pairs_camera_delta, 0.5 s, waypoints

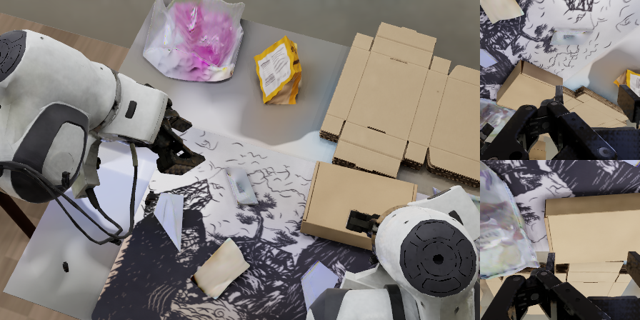R 229 106 846, 13 4 99, -95 -28 14, 74. L -76 -26 850, 49 23 84, -35 -83 43, 60. Camera 960, 0 -44 -90

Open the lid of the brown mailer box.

R: position x=-64 y=+52 z=+66 rotation rx=+4.4 ry=+0.5 rz=-2.4 grip=-34 | L: position x=+89 y=+19 z=+55 rotation rx=+0.6 ry=+10.2 rz=+14.3 grip=-11
